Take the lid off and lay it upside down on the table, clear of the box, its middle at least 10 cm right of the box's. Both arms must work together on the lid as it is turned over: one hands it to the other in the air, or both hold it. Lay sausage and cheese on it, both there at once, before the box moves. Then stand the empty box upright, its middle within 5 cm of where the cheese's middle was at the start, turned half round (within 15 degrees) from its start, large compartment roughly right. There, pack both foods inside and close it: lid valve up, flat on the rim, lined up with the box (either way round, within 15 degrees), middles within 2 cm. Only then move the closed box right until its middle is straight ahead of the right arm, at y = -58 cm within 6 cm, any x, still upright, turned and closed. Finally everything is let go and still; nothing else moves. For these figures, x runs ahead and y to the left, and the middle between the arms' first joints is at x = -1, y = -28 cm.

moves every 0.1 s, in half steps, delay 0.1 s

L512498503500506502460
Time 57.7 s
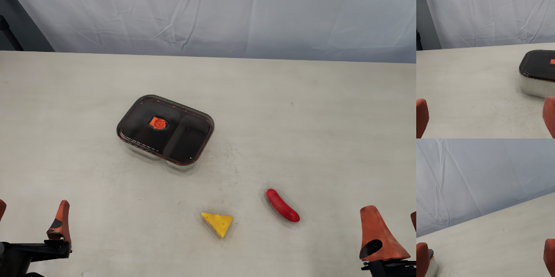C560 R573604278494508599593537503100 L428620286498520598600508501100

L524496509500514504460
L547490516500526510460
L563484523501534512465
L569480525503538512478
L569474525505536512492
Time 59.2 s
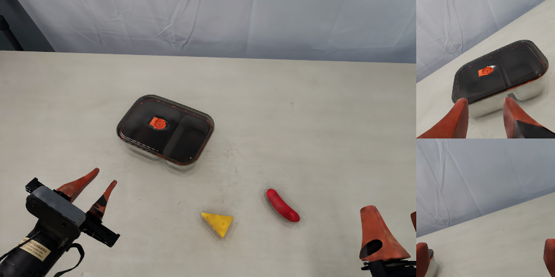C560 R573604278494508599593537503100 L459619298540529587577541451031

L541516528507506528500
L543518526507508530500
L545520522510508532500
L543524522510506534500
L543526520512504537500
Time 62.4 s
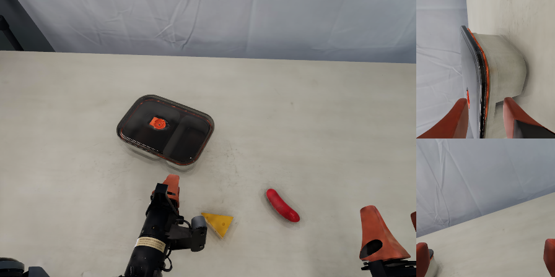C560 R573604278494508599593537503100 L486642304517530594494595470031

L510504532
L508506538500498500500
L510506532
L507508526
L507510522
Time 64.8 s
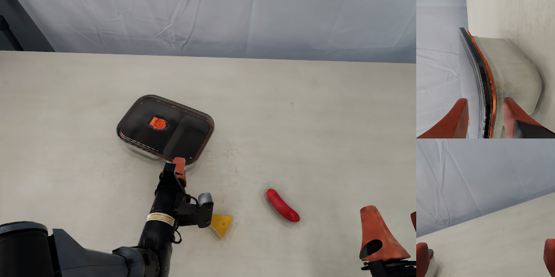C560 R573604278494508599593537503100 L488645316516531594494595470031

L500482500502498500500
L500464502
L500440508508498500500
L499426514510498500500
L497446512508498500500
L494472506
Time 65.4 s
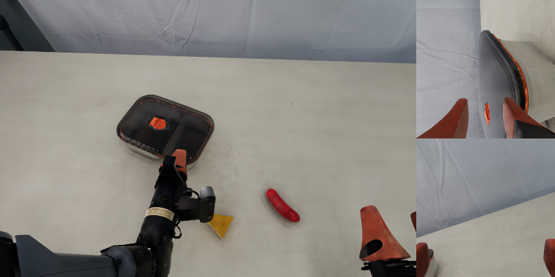C560 R573604278494508599593537503100 L489634317517526595496597475031

L494492500
L494498500
L494498500
L494498500
L494498500
L494498500
L494498500
L496498498
L496498498
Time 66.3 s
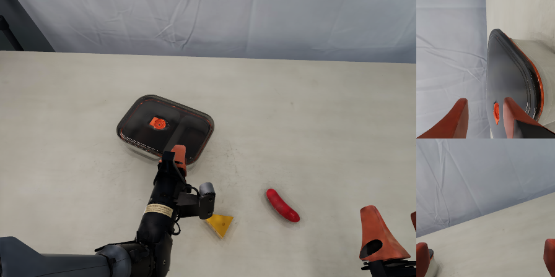C560 R573604278494508599593537503100 L489633318517526595496597475031

hold
hold
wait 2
L497508486
L495516476498502502500
L493526470496502502500
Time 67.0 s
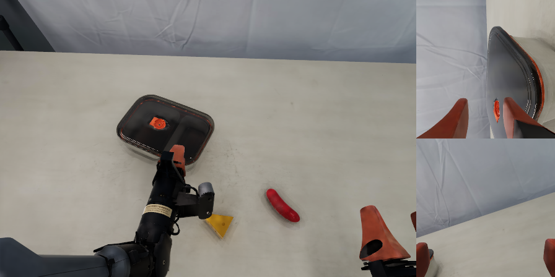C560 R573604278494508599593537503100 L488634317516526595495597474031

L493534470496502500500
L493542486496502500500
L496544498496504500500
L498540504
L500526504
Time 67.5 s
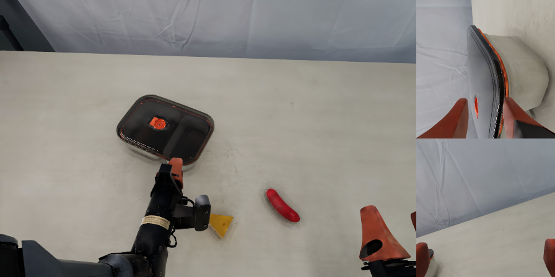C560 R573604278494508599593537503100 L487641313517530594494595470031

L502516510
L503510516
L503508520
L507506520
L509504520
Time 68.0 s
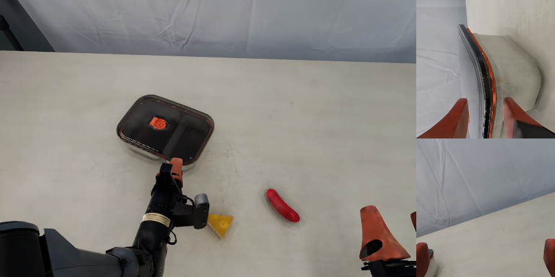C560 R573604278494508599593537503100 L486644315517531593493595470031

L509504520
L509504516500502498500
L508504510
L508504506
L506504502
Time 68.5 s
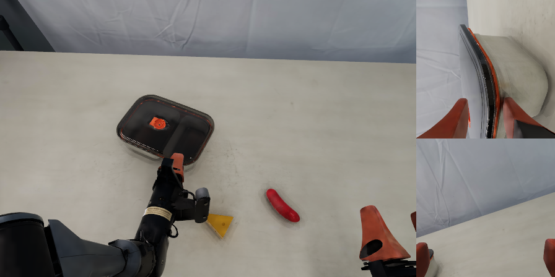C560 R573604278494508599593537503100 L487645318517530594494595470031

L506504502
L506504502
L506504502
L506504502
L506504502
L504504502
L504502500
hold
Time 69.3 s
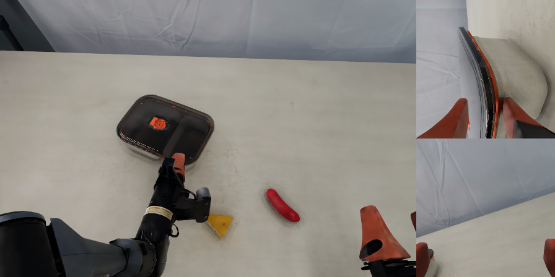C560 R573604278494508599593537503100 L488645318518531593494595470031

hold
L500480500502500500500
L500460502504500500500
L500436506508500500500
L500424510512500497500
L496444510510498500500
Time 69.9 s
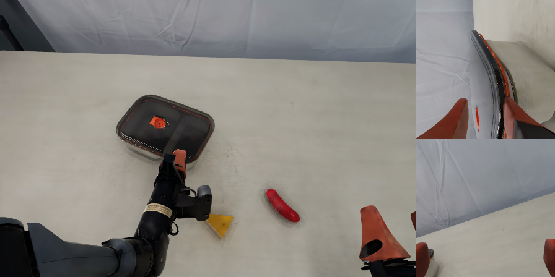C560 R573604278494508599593537503100 L489638319520528594494596473031

L496468506506498500500
L494484504
L494490502
L494490502
L496490502
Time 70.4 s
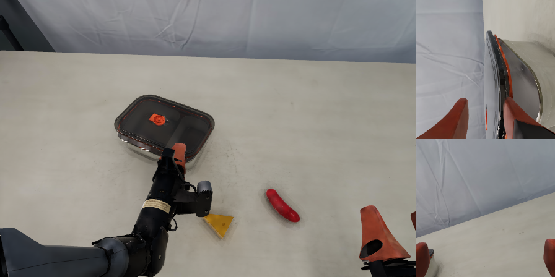C560 R573604278494508599593537503100 L489635319520527594494596474031

L496490502
L496490502
L494490502
L494490502
L496490502
L496490502
L496492502
L496492502
L496492502
L496492502
L496492502
L496492502
L496492502
L496492502
L496494502
L498496502
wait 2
R500500500500500500460 L500498500500498500470
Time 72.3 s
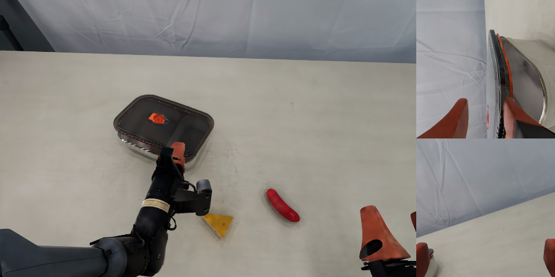C560 R573604278494508599593537503100 L488634320520526595494597475031

R500500500500500500460 L500498500500498500470
R500500500500500500460 L500498500502500500485
R500500500500500500477 L502500498500502500495
R500500500500500500489 L502498498500502500495
L502500498500500500495
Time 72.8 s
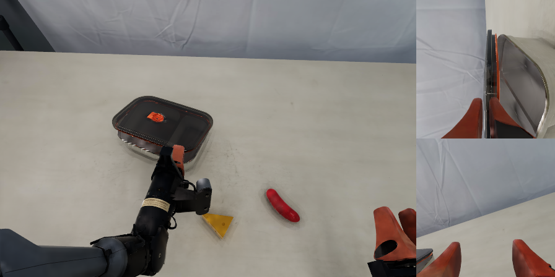C560 R573604278494508599593537503043 L488634320519526595494597475006

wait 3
R498498502496500500500 L502488500502502498495
R494496506492498502500 L500474502
R490492510488498503500 L502458504502500492495
R489490515484496503500 L502448506502498490495
R485488521478494503500 L505436516501498478495
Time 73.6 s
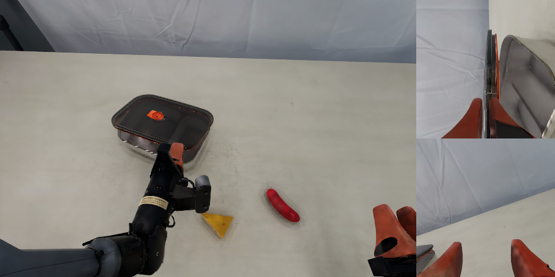C560 R572603279492512599592539503042 L488629320519526595499597474006

R481488527474494505500 L505430526500498468495
R477488531474492505500 L508432534502498460495
R476490535474492505500 L510438538502500456495
R472492537474490505500 L514442537504502454495
R470492539474490507500 L516446537504504454495
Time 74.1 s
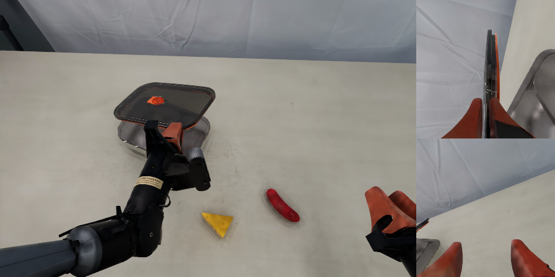C560 R568601286487529595590543499042 L489618327522521595525593474006

R468494544474490509500 L516448535504506454495
R468494546475488511500 L514450531504506452495
R466496550475488511500 L513452529504508452495
R464496552476486509500 L513454527504508452495
R465498554478486509500 L513458525502510454495
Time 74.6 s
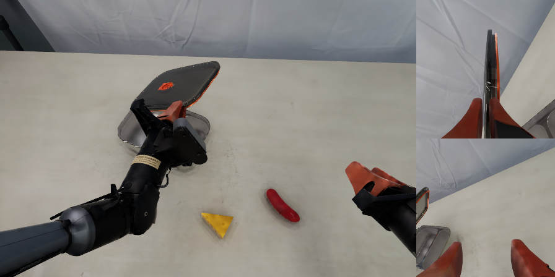C560 R562600295477544587587549498042 L490610334528512595553580474006

R467500556478486509500 L513460523500510454495
R465504558478486509500 L513466521498512454495
R463504560481486511500 L513468519496512454495
R463508562481486511500 L511472517494512456495
R461508564483484513500 L511474516494514456495
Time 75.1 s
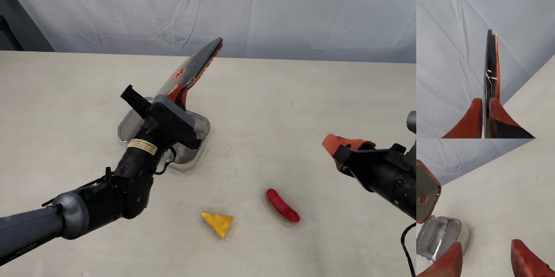C560 R555600307467554577583555498042 L491603338536504593575559469006

R461512564483484513500 L511474514492514456495
R459514566485486513500 L511474514490514456495
R459516568485486515500 L511476512490514456495
R459516568487484515500 L509476512488514457495
R455520568489484517500 L506478510488514457495
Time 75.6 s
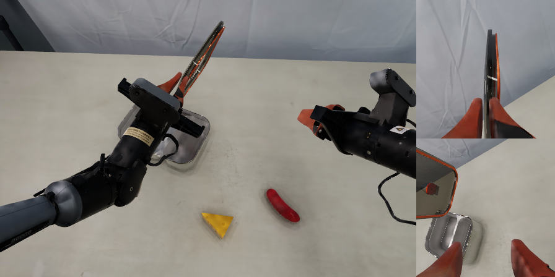C560 R548604320456559568579562497042 L492600341542500591585534460006

R455522568489484517500 L506478510486514457495
R457524570491484516500 L506480508486514457495
R455526570491484518500 L504480508484514459495
R455528568493484518500 L504482508484514459495
R457530568493486520500 L502482508482512459495
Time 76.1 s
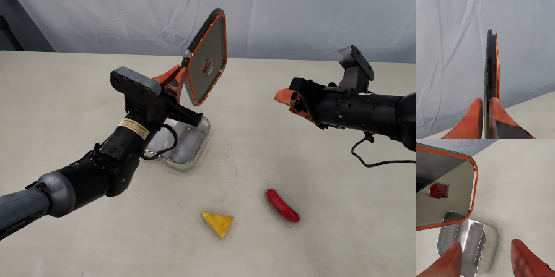C560 R541610335444559559571570497042 L492597343548497588588503452006

R457532566495486520500 L500482508482512459495
R461530562497488518500 L500484506484510463495
R470520541499490514500 L500486504489508473495
R474516533501490512500 L502486504491508476495
R473514529503490512500 L500486506491506478495
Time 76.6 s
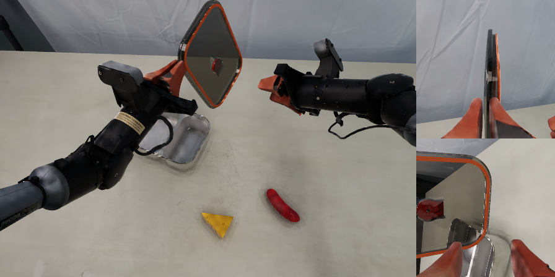C560 R535618349435554553563578498042 L491595344551495586582474449006

R475514529503492512500 L500486506493506480495
R477512525500492510500 L500488504493504482495
R481506519502494508500 L500490504495504486495
R483504515502494508500 L502490504497504488495
R483504511502494508500 L502490504498504490495
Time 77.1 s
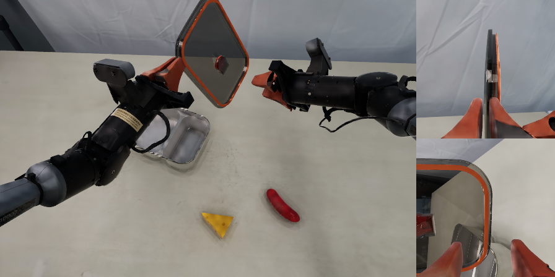C560 R533622354432551552559581498042 L491594345552495585578463450006

R483504511502494508500 L502490502498504490495
R484502511502494506500 L500492502498504490495
R484502511502494506500 L500492502498502490495
R486498505502494506500 L502492502500502494495
R488496501502494504500 L502492502
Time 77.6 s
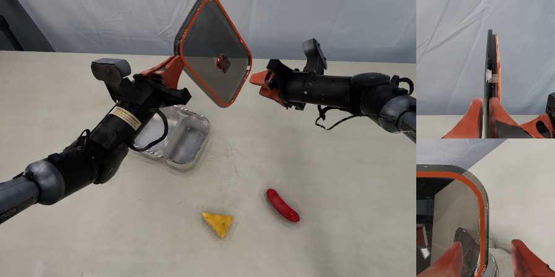C560 R532624357430549552556583499042 L490594345553494585576458450006

R488494499502494504500 L502492502
R488494499502494502500 L502492502
R490494496502494502500 L502492502
R490494496 L504492502
R490496496 L504494500
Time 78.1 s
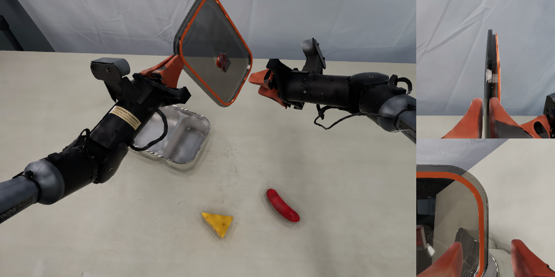C560 R531624357429548552556583499042 L490593345553494585575457450006

R490496496
R490496494
R490496494
R490496494
R490496494
R490496494
R492496496
R494498498
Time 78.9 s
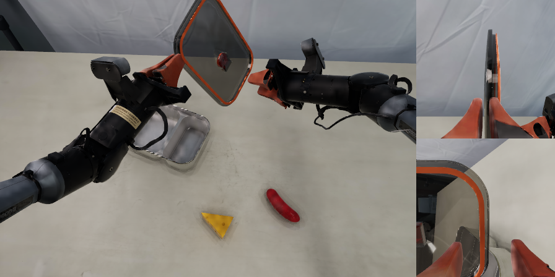C560 R531623357428548551556583500042 L491593345553494585575457450006

R496498500
R496498500
R496498500
R496498500
R496498500
R496498500
hold
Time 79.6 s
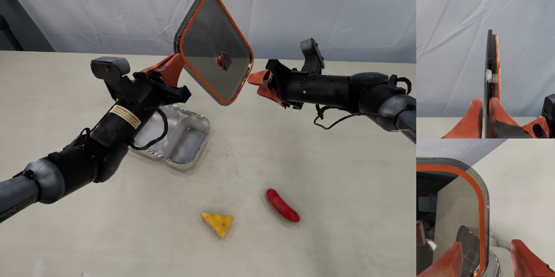C560 R530623357428548550555583501042 L491593345553493585575457450006

hold
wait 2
R492504506500504500500
R481508511500506502500
R477514517500506500500
R479516519500508498500
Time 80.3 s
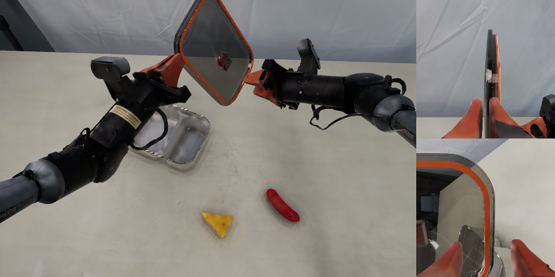C560 R527624357427546551554584500042 L491593345553493585575457450006

R485516521500508498500
R491512518500506498500
R493510516
R493510514500506498500
R495510514500506498500
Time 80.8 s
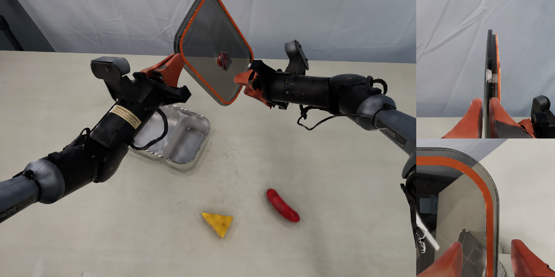C560 R523626360428547551554584500042 L491593345553493585575457450006

R495510516498506500500
R499506512
R502504510498506498500
R504504506498506498500
R504504506500506498500
